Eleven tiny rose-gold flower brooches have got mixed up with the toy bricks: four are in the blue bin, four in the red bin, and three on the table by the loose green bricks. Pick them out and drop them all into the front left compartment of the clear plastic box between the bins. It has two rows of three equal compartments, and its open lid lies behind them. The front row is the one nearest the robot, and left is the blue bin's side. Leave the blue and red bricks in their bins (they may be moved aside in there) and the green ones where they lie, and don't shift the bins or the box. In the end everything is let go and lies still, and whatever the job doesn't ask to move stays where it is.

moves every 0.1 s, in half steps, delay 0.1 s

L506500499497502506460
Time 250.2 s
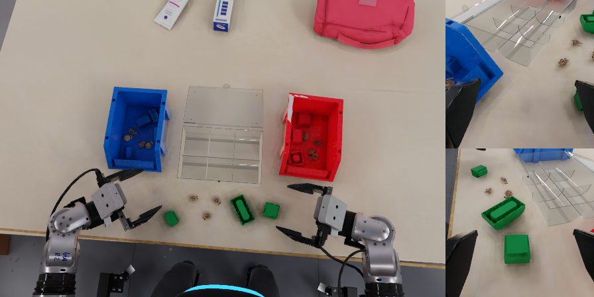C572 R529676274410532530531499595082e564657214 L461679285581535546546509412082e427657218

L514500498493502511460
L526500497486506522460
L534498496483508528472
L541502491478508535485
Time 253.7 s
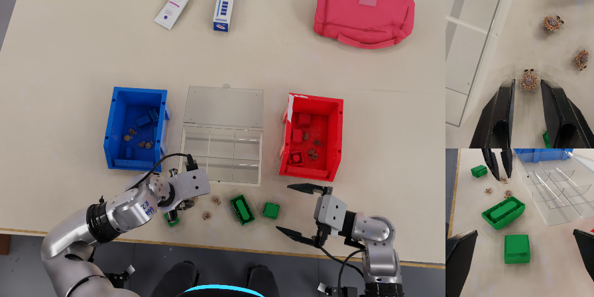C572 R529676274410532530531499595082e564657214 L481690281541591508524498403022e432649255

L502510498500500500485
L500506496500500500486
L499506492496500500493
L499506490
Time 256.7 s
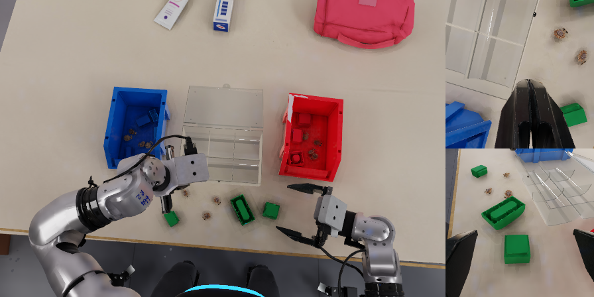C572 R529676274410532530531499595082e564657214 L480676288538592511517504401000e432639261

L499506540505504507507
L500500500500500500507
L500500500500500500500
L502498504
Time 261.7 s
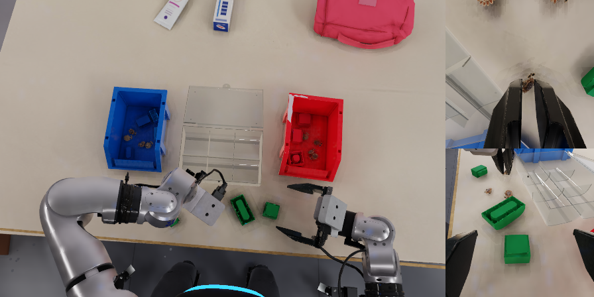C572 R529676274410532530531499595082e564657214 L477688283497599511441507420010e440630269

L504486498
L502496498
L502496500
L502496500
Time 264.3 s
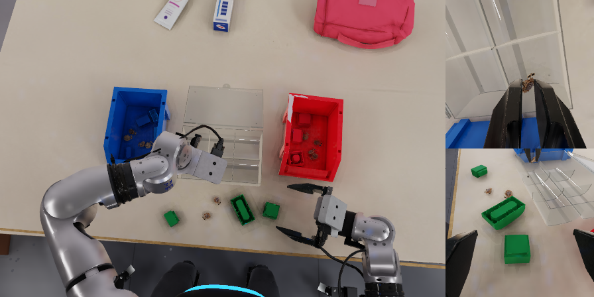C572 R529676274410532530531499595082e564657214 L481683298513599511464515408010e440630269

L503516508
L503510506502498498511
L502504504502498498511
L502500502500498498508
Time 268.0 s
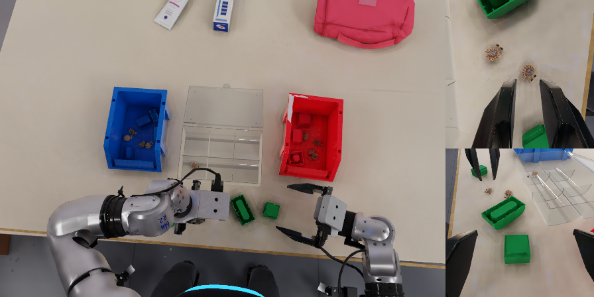C572 R529676274410532530531499595082e564657214 L488685271534594495490499401020e437643263

hold
hold
hold
hold
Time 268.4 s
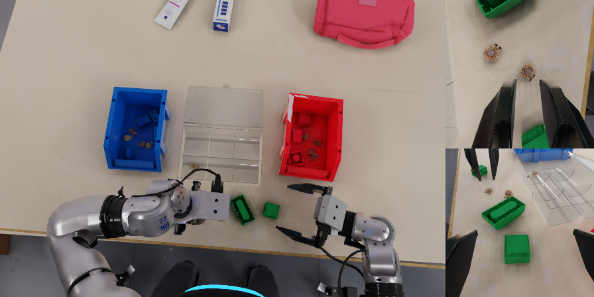C572 R529676274410532530531499595082e564657214 L488685271533594495490499401020e437644263

L502514498500500500505
L506528495500500500505
L508532497
L509528505
L507520505
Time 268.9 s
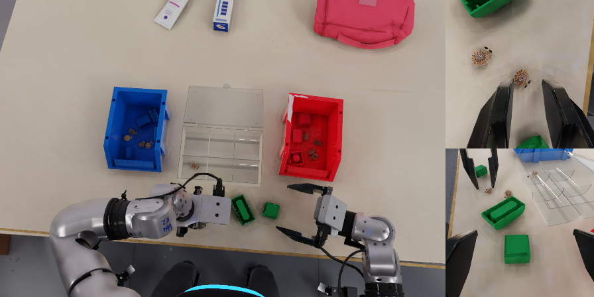C572 R529676274410532530531499595082e564657214 L488690270533594494489497401024e437646262

L505514506
L501506506502498500483
L500506502500498500483
L498506496498500500491
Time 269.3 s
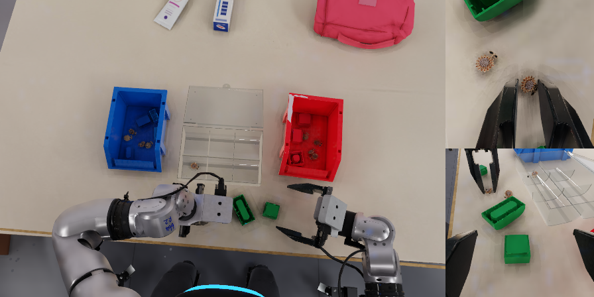C572 R529676274410532530531499595082e564657214 L489691271534594496489500401015e438647261

L498506496498500502495
L498506496
L498506496
L496496496
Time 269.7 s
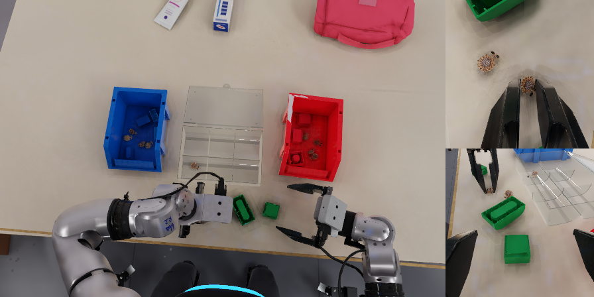C572 R529676274410532530531499595082e564657214 L489691271534594497489500401012e438647261

L493486495
L489470495
L490454503
L494464505
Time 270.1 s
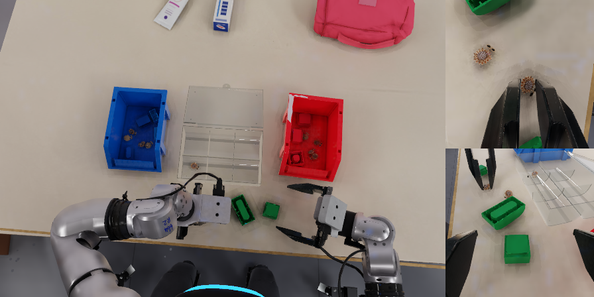C572 R529676274410532530531499595082e564657214 L488689270532594496490499401012e437645262

L498482502
L500494502e496488502
L500494504
L502496502
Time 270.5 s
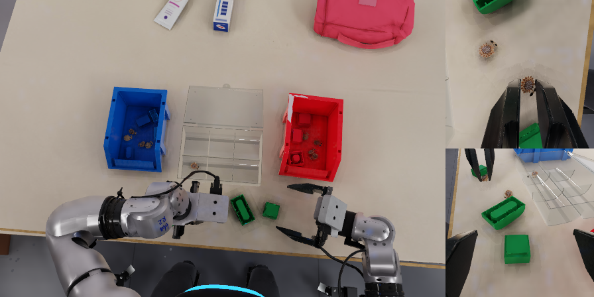C572 R529676274410532530531499595082e564657214 L487686270533594495490498401012e436643262

hold
L502498504
hold
L500490516502502500490
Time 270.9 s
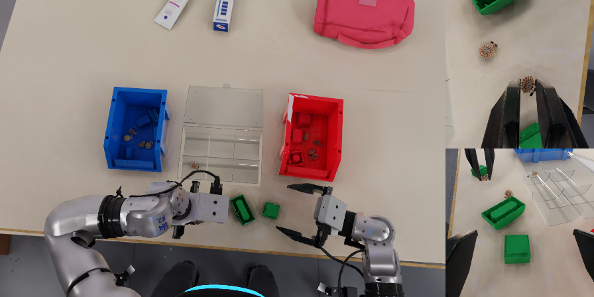C572 R529676274410532530531499595082e564657214 L487685270533594495489499401012e436642263

L499482528504506502490
L496470549507510507504
L495464561509512511500
L493470575514512513490
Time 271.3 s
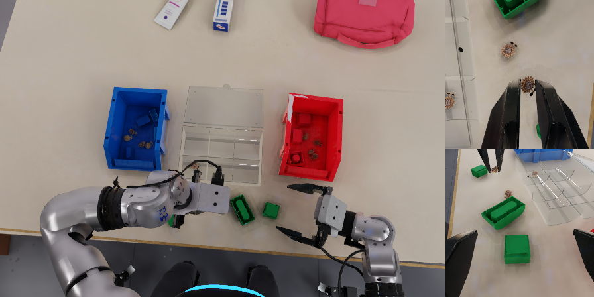C572 R529676274410532530531499595082e564657214 L487681277531595498485502401012e437637265

L491480578512512513490
L490486572512512513504
L487502564512512513500
L490516550509512511490
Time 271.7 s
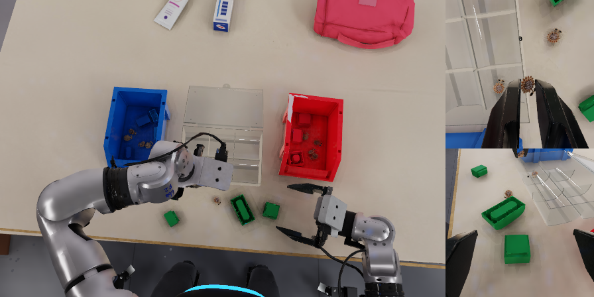C572 R529676274410532530531499595082e564657214 L486677289524597502477508403012e440629269

L493522543509510509490
L494516537509508507504
L495508529509506505500
L495508523506504503490
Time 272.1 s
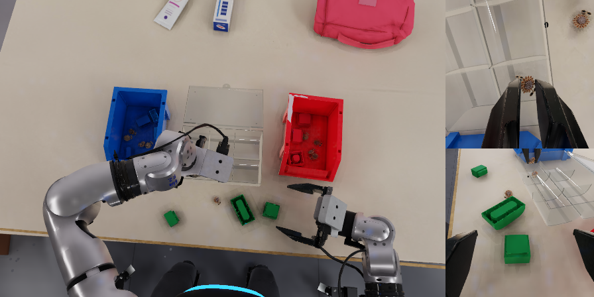C572 R529676274410532530531499595082e564657214 L485681295519598504470510405012e442629270

L498508516506502503490
L498510514504502504504
L497512512504502504500
L497512512504502502490
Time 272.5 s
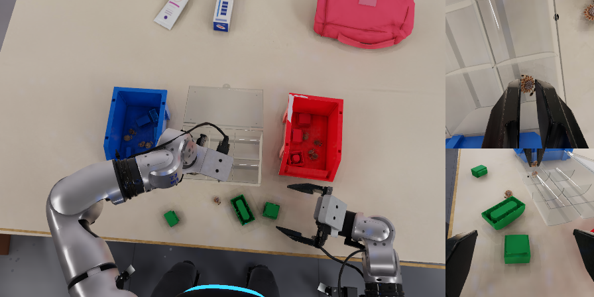C572 R529676274410532530531499595082e564657214 L485683296517598505468510406012e443630270

L497510512504502502490
L497504510504502502514
L499500508504502502510
L501498508504500500506
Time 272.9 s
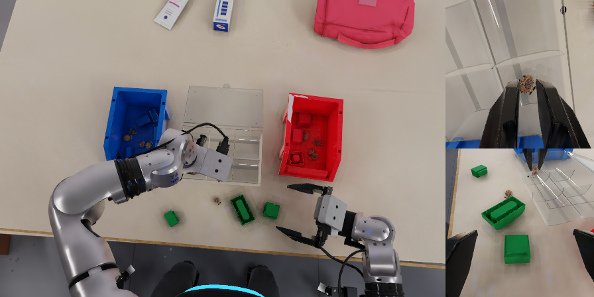C572 R529676274410532530531499595082e564657214 L484685297516599505466510406018e443631270

L501496508
L501496506
L501496506
L501496506
L501496506
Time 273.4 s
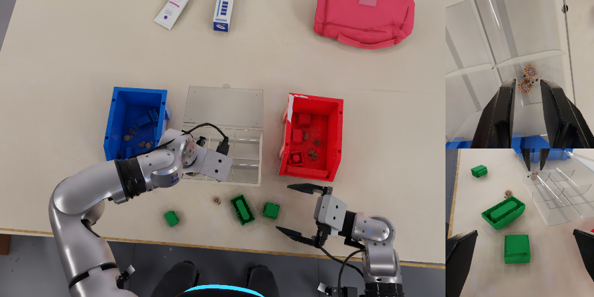C572 R529676274410532530531499595082e564657214 L484686297516599506466511407021e443631270

L500496504
hold
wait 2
L505482493498500500500
L511464487496498500500
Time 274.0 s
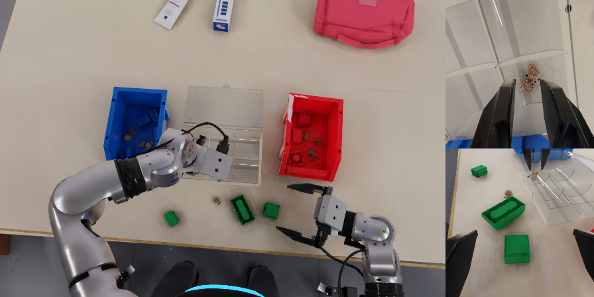C572 R529676274410532530531499595082e564657214 L484685298516598507466512407021e443630270

L520458461490496499500
L527464436484496500500
L523474437486496500500
L521496437486496500500
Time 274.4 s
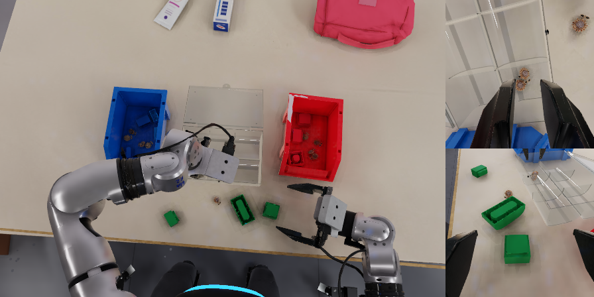C572 R529676274410532530531499595082e564657214 L488678293516599505469510406021e444628271

L519514441486496500500
L518522446486496500500
L513520456490496501500
L510514467492498501500
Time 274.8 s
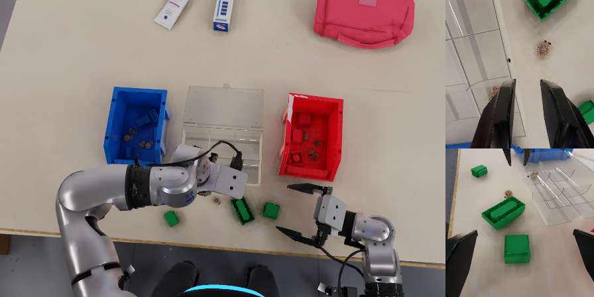C572 R529676274410532530531499595082e564657214 L491679284516599498471503404021e446629272

L507516475494498501500
L506520483
L506522485
L505520489494500501500
